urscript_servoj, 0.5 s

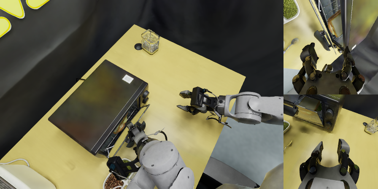R joints -129 -52 94 -133 -71 5 17, 340 -244 152, 88 23 -42, 32 -93 15, 48. L joints 0 -65 8 -113 -128 11 70, 414 -8 205, 54 -19 -82, 77 -28 57, 85. Camera 327 67 765, 25 -36 -90, -83 -56 0
servoj([-2.2569, -0.9149, 1.6390, -2.3276, -1.2476, 0.0941, 0.3006]) # right
rq_move(154) # right
servoj([0.0083, -1.1319, 0.1468, -1.9805, -2.2261, 0.1892, 1.2240]) # left
rq_move(76) # left

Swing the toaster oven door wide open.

rq_move(0) # right
servoj([-0.0084, -1.1371, 0.1418, -1.8755, -2.2282, 0.2559, 1.1482]) # left
rq_move(233) # left
